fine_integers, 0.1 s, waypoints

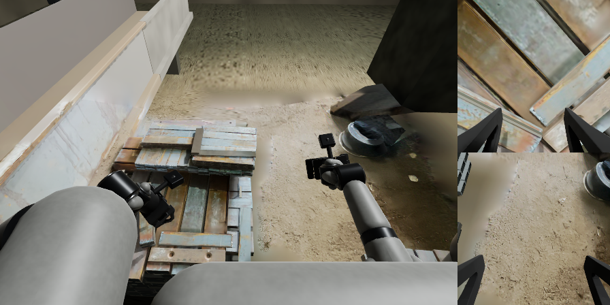R 597 -275 106, 74 -12 -66, 3 -98 21, 89. L 405 251 107, 23 -23 -95, -72 -69 -1, 57. Base. Camera 64 61 717, 69 0 -72, 0 -100 0
59669,-27548,10561,27025,1605,11979,8916,40510,25095,10668,27480,-11734,4614,5679,0,0,0

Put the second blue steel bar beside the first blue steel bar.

59618,-27577,10553,27022,1609,11981,8916,41508,27095,11668,28912,-8758,4786,5770,-75,11,9
